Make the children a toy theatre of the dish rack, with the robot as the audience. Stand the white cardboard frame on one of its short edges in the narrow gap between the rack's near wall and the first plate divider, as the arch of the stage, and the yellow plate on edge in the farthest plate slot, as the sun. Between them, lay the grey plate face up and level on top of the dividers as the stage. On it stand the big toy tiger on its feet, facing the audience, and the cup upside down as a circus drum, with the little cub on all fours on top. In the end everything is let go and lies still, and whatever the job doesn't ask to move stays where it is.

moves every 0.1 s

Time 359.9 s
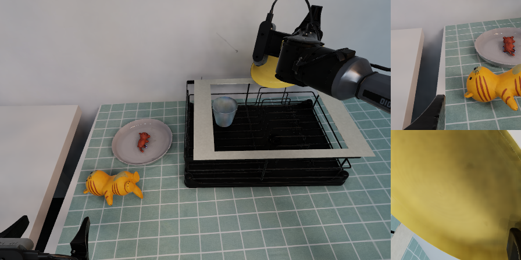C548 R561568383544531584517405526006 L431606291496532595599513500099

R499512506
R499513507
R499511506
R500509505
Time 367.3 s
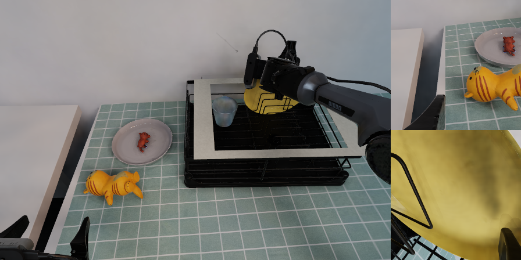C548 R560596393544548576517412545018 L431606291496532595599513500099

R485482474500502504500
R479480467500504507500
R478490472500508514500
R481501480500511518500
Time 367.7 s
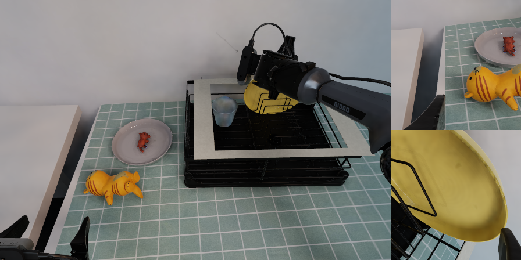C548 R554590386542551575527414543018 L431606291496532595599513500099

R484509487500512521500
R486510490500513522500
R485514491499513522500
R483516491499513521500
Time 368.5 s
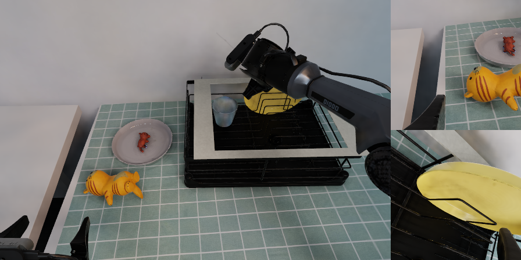C548 R545595381534568565572436529021 L431606291496532595599513500099

R482515491499513521500
R482515491499513521500
R482515491499512521500
R481515491499512522500
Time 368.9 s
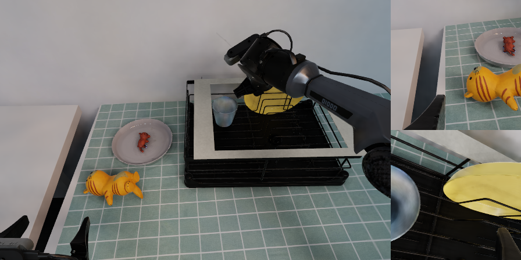C548 R540598378526576560590458515023 L431606291496532595599513500099

R480514492500512522500
R479513492500511522500
R478513492500511522505
R479513492500511522505
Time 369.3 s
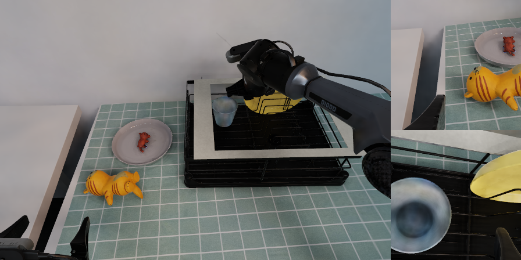C548 R535603377516581557598480500026 L431606291496532595599513500099

R479510492501511522500
R480508492501510521500
R484504494501507516500
R486503495501506513500
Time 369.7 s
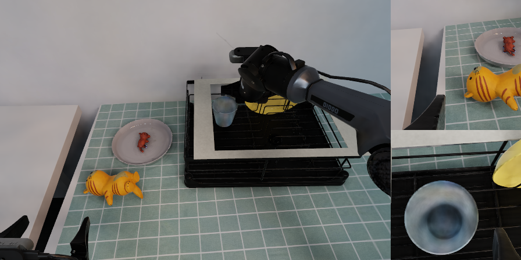C548 R531606375506582556599500488027 L431606291496532595599513500099

R488503495501505512500
R488504494501505512500
R488503495501504511500
R488503495501504510500
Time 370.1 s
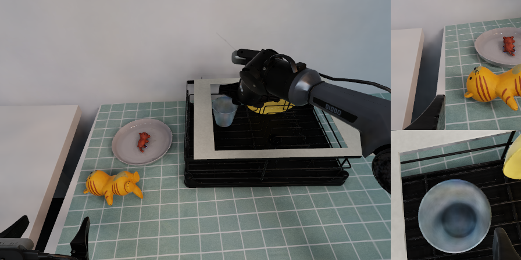C548 R529607374501582557598511482027 L431606291496532595599513500099

R488502495501504510500
R490501495501503508500
R492500496501501505500
R495499497
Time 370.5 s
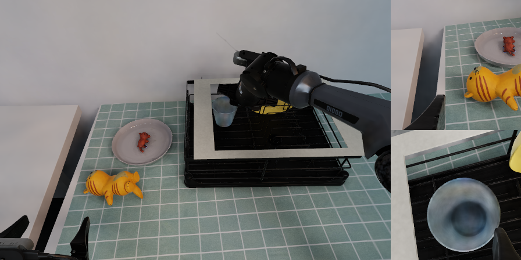C548 R527608373498582557596519477027 L431606291496532595599513500099

R496499497
R496499497
R495499497
R496499498
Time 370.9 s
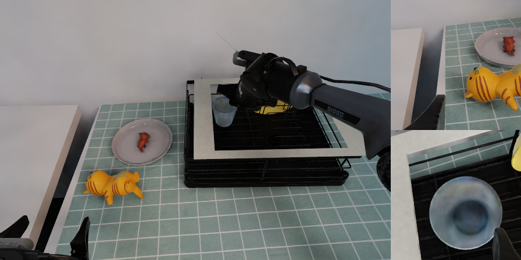C548 R526608373497582558596519478027 L431606291496532595599513500099

R498500499
hold
hold
hold
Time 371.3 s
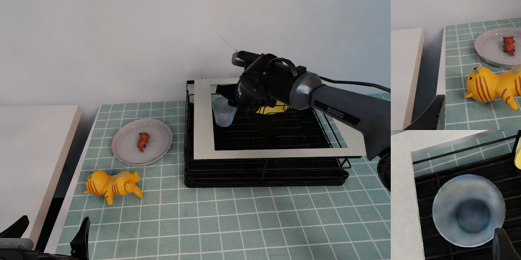C548 R526608373496582558596520479027 L431606291496532595599513500099

hold
R499507510
R498514519
R497514518
R500519518
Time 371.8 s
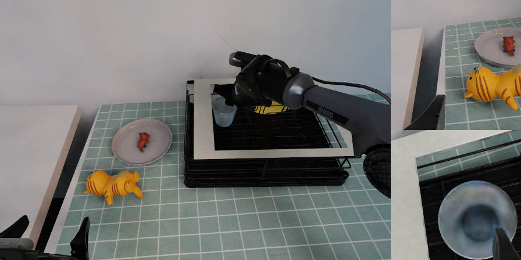C548 R524610376495581558595521479027 L431606291496532595599513500099

R502520517
R501519517
R502518515
R502514512
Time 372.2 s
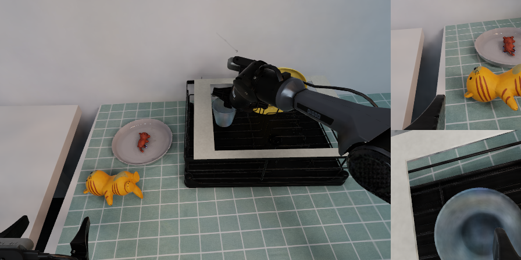C548 R524616380495582558595520478027 L431606291496532595599513500099

R502512509
R502511508
R502511508
R503512508
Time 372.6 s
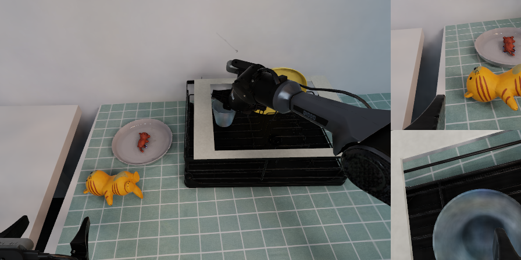C548 R523618381495582557596521479027 L431606291496532595599513500099

R504512508
R504511507
R504508506
R504507505
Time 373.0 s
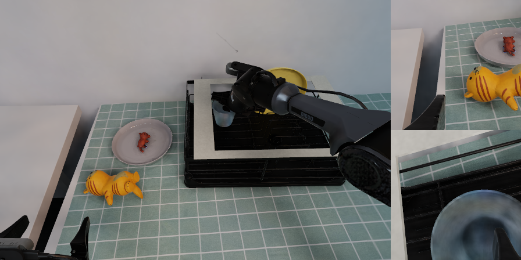C548 R523620382495582558596521479027 L431606291496532595599513500099

R504506505501500499494
R505505505501501499494
R505506504500501499488
R506507503499501498488
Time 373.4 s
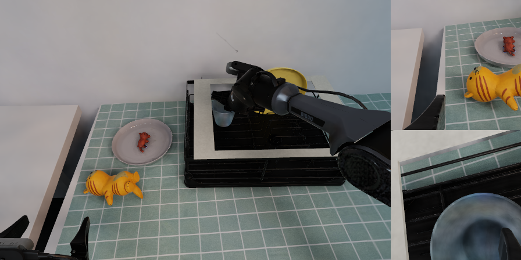C548 R523620382494581558595522479015 L431606291496532595599513500099

R505506502499500498490
R503503502500500499492
R502500501500500499494
R501501501500500499495
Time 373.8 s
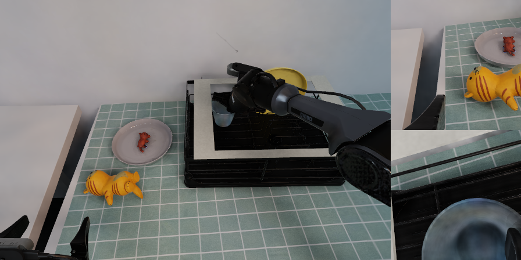C548 R524621383495581558595521479009 L431606291496532595599513500099

R501500501500500499495
R501500500500500500504
hold
hold
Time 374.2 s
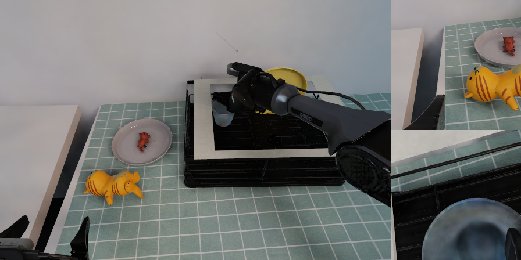C548 R524621383495581558595521479009 L431606291496532595599513500099

hold
R506493499 L501494504497500497495
R511484498 L502487509494499494495
R512470492 L503478521490499489488
R509456485 L504471531488498485490
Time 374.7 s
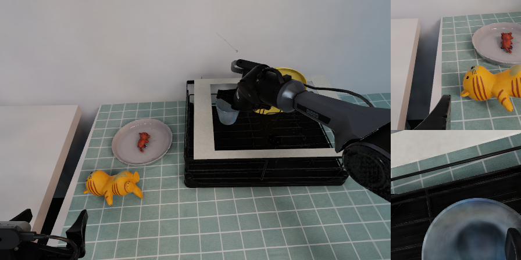C548 R528618382497582558596519479009 L431603295498541591600506500089

R503450481 L504474539488497484485
R500452480 L503480542489496484490
R498460481 L503486539490496486495
R497463482 L502493540491496487490
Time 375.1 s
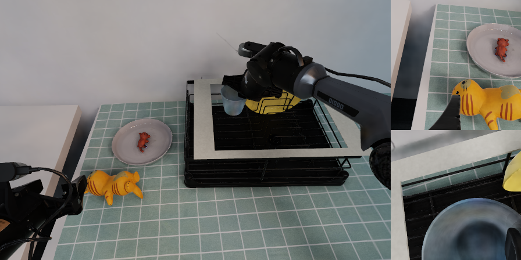C548 R530605378497582558596519478009 L432596307501554584599491504075

R497463482 L502498543491496488490
R496460482 L502501545491496488495
R495467486 L501500533494497491500
R498471482500502507500 L501504532494497491490
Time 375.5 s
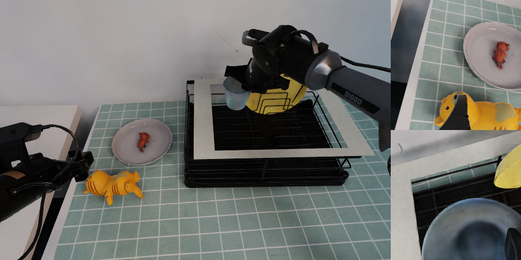C548 R531596374497582558596519477009 L433597319505563578598480510066

R501473476499505512500 L500511534491496490490
R502476473498506514500 L499512535491496490495
R505479470497508517500 L498519534488494488490
R509482469497510519500 L498525532486493486490
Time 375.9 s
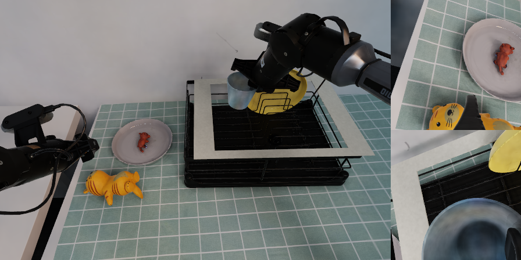C548 R533590366491583555591530471009 L433603331508571570594472518053

R506486476498509516500 L499520524489494488494
R505485478499509517500 L499522523489494487490
R505484476499509518500 L499526525488494487490
R505485478500508516500 L499523522490494488495
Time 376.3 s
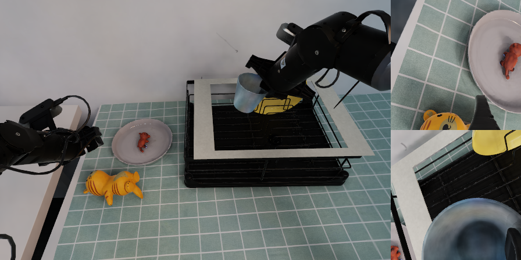C548 R536587358484583554581542460009 L432611339513579561589464528041

R505484477500509517500 L499526521490494488490
R506483475499509519500 L498529522489493487491
R505485478499508517500 L499526520490494488495
R506484476499509519500 L499525516491494489494
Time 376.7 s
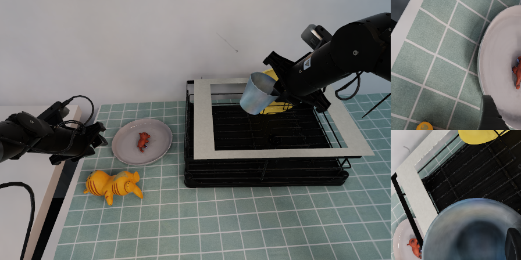C548 R540584350476581554569553451009 L431619346518583552582458539032

R508483472498511521500 L500523515492495490494
R510482468498513523500 L500515510494496492500
R510480466498513524500 L501507505497498495500
R510480466498513524500 L502501501499499497500
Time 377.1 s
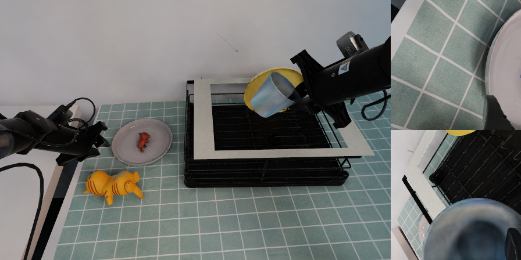C548 R544579340467577555549564441009 L431624348521585548577455545028

R511481467497513524500 L502499501
R511481467497513524500
R510483469497512523500
R505486476498509517500
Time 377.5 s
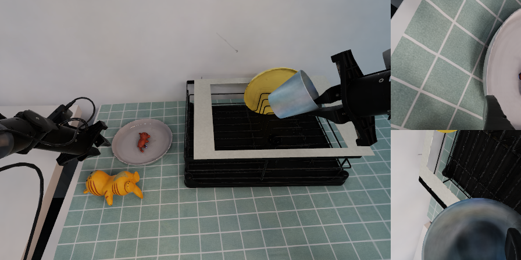C548 R549574330458569559524571434009 L431624349522585548577454545028

R503489479498507515500
R503491481498506513500
R503492481498506512500
R502492483498505511500
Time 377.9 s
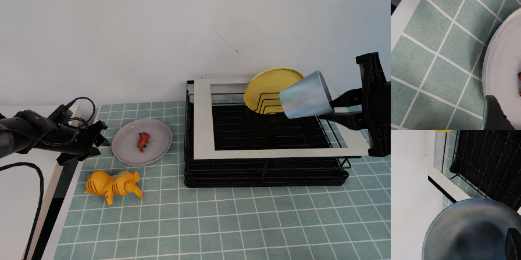C548 R551572325455565561512572432009 L432624349523585548576454545028

R501493486498504509500
R500494488498503508500
R499495488498502508500
R500495488498502508500
